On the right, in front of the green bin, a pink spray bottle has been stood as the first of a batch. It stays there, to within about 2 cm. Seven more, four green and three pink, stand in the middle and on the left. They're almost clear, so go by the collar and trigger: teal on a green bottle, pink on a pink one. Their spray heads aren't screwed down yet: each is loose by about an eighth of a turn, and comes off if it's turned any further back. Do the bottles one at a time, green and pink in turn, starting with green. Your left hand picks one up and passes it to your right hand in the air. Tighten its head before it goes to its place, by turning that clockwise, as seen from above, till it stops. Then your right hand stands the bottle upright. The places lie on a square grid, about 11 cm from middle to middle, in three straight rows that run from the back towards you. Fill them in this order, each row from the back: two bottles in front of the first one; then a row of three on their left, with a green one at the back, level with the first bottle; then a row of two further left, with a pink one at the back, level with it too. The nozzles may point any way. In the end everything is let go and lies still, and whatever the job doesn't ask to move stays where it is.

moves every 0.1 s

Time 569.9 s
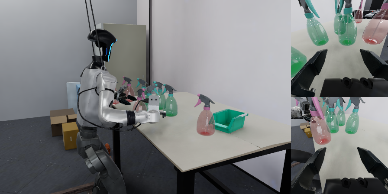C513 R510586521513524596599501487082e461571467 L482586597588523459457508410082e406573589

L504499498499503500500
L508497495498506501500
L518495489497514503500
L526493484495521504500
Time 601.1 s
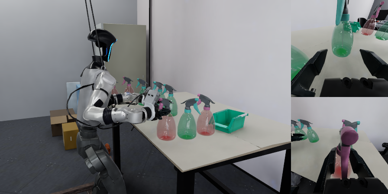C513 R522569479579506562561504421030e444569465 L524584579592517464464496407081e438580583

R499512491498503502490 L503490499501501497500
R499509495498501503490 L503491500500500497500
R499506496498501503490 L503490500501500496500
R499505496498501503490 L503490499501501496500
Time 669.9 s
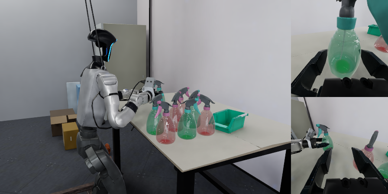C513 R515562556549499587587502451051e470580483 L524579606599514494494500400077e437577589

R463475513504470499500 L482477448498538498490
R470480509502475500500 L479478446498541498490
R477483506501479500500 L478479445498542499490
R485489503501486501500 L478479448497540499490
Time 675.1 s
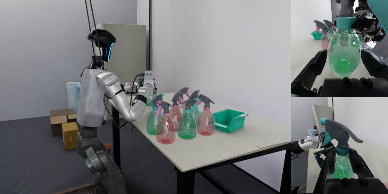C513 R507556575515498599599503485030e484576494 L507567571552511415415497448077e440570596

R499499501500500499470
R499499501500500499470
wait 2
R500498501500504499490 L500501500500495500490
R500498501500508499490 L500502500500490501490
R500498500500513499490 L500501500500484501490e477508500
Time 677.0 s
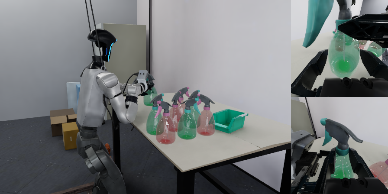C513 R508555574554499584584500446030e477581502 L509566571587511452452496413075e426578590

hold
L499502501
L499502501
L499502501500499500514
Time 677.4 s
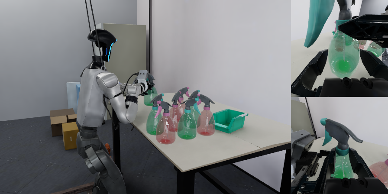C513 R509555574554499584584500446030e477581502 L509566571587510451451496413075e427578590

L499502501500499500508
L499502501500499500507
L499503500
L499503500
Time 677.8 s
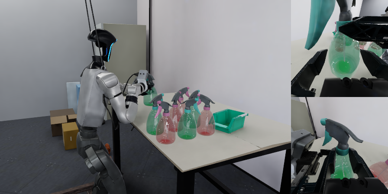C513 R508555574553499585585500447030e477581502 L509565572587510452452496412081e426578590

L499503500
L499503500
L493503504
L487502507
R504503495501502500490 L475500514
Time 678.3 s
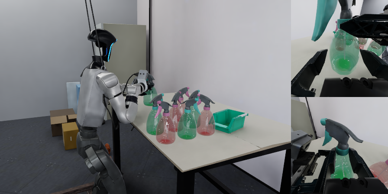C513 R508556574554499584584500446030e476581501 L506566573587510452453496412081e423577590

R509506490501504499490 L466498518
R520511475503509498490 L462498520
R530515463503514497490 L462497520
R535516449503519497490 L472497516
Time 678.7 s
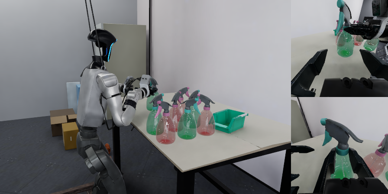C513 R515562565563499578578502437030e471582493 L494566580587510453453495412081e412575590

R535514442503522497490 L481497512
R530512443502523497490 L491498506
R524509447502522497490 L495501503
R517508460501517497490 L497503501
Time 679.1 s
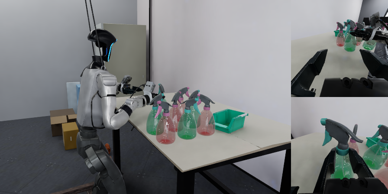C513 R523569547580498560560503420030e462583485 L491565582588509452453497412081e409575589

R512510469500513497490 L498504501
R507510482500507497490 L498504501
R504510490500504497490 L498503501
R502504496 L498503501
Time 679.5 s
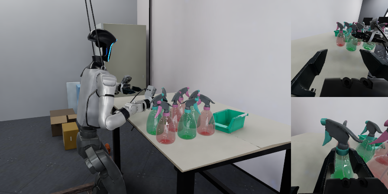C513 R526572541585496552552502415030e457582483 L490565582588509452452497412081e409575589

R501502498 L498504501
R500502499 L498504501
R500502499 L498504501
R499501499 L498504501
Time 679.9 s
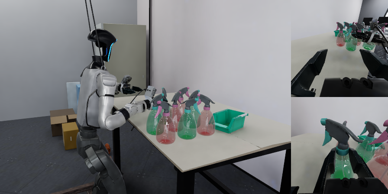C513 R526573540585495552552502415030e457582483 L490565582588508452452497412081e409575589

R499501499 L498504501
R499502499 L498504501
R499502499 L499503501
R499501499
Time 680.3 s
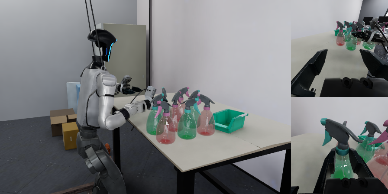C513 R526573540585495552552502415030e457582483 L490565582587510452453496412081e408574589

R499501499
R499501499
R499501499
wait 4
R500501500499500501522
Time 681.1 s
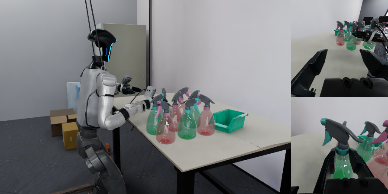C513 R526573540585495552552501415031e457582482 L490566582587510452453496412081e408574589

R500500500499500501522
R495499496500500500519
R491497493
R480495487
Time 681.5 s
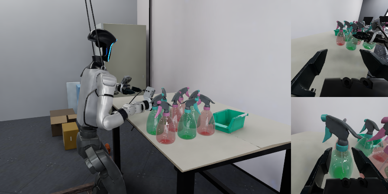C513 R524574538586498552552501414051e454581480 L490566582587510452453496412081e408574589

R473492483
R467490481
R467488481502499497500
R475489487502499497500
